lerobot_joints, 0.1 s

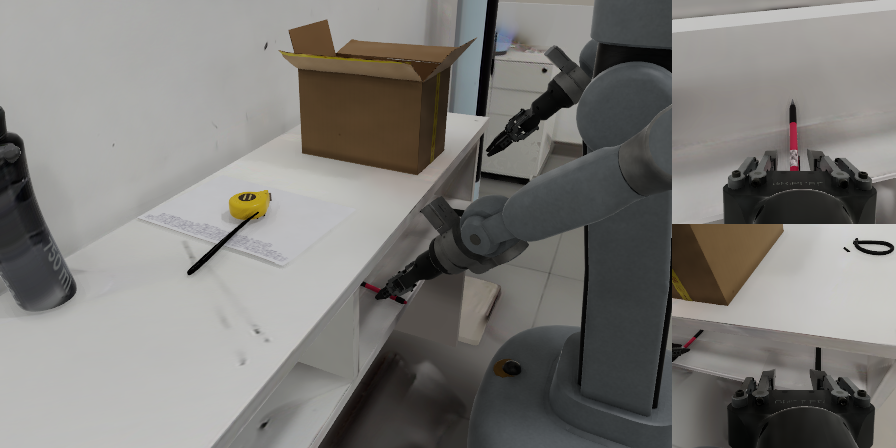R joints -73 23 -39 114 54 11 30, 261 -195 192, 65 31 -69, 31 -94 -13, 42. L joints 88 -72 -8 -75 -19 7 -9, 350 177 10, 68 -14 -72, -19 -98 0, 35. Camera -9 1011 642, 43 -77 -47, -88 -48 -2
{"right_j1.pos": -73.3, "right_j2.pos": 22.6, "right_j3.pos": -39.1, "right_j4.pos": 113.7, "right_j5.pos": 54.1, "right_j6.pos": 10.8, "right_j7.pos": 29.7, "right_grip.pos": 41, "left_j1.pos": 87.5, "left_j2.pos": -71.5, "left_j3.pos": -8.0, "left_j4.pos": -75.3, "left_j5.pos": -19.4, "left_j6.pos": 6.8, "left_j7.pos": -8.7, "left_grip.pos": 35}

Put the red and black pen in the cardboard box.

{"right_j1.pos": -70.4, "right_j2.pos": 32.7, "right_j3.pos": -38.2, "right_j4.pos": 103.7, "right_j5.pos": 57.4, "right_j6.pos": 4.5, "right_j7.pos": 33.5, "right_grip.pos": 42, "left_j1.pos": 87.5, "left_j2.pos": -71.5, "left_j3.pos": -7.9, "left_j4.pos": -75.3, "left_j5.pos": -19.6, "left_j6.pos": 6.8, "left_j7.pos": -8.9, "left_grip.pos": 34}
